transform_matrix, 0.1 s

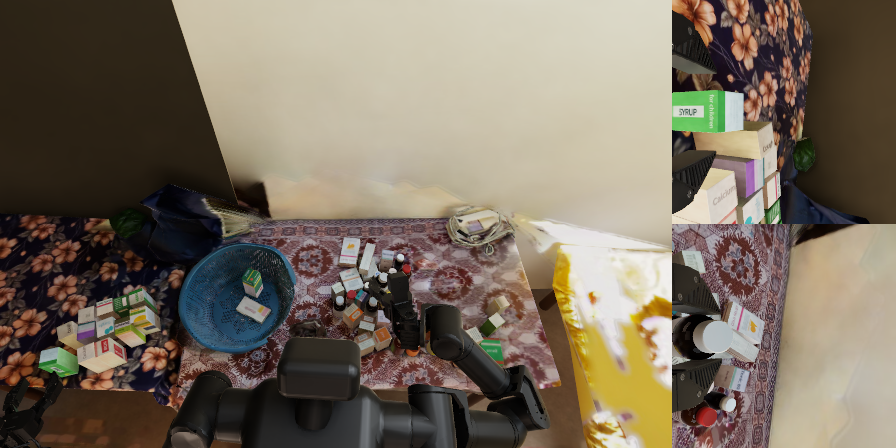R 429 -160 225, 79 24 -57, 30 -96 0, 43. L 102 800 138, 88 29 -38, 31 -95 0, 73. Camera -114 -42 1305, 57 3 -82, 6 -100 1
right matrix: 0.540 0.295 0.788 0.429 0.170 -0.955 0.241 -0.160 0.824 0.004 -0.567 0.225; gripper: 0.043
left matrix: 0.359 0.309 0.881 0.102 0.112 -0.951 0.288 0.800 0.927 -0.005 -0.376 0.138; gripper: 0.073

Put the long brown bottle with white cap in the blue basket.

right matrix: 0.509 0.385 0.769 0.421 0.212 -0.923 0.322 -0.123 0.834 0.000 -0.552 0.228; gripper: 0.000
left matrix: 0.358 0.310 0.881 0.102 0.114 -0.951 0.288 0.800 0.927 -0.003 -0.376 0.138
